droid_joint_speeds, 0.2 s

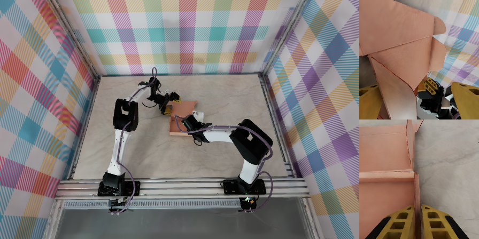R joints 45 102 50 -6 28 41, 332 -85 36, 65 -1 -76, -5 -100 -3, 6. L joints -16 147 122 -57 62 -26, 450 26 58, -19 -86 -48, 20 -51 84, 89. Camera -162 0 963, 50 0 -86, -1 -100 -1

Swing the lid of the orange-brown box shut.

[0.00, 0.00, 0.00, 0.00, 0.00, 0.00, 1.00, 0.01, -0.20, -0.36, 0.42, 0.04, -0.08, 0.04]
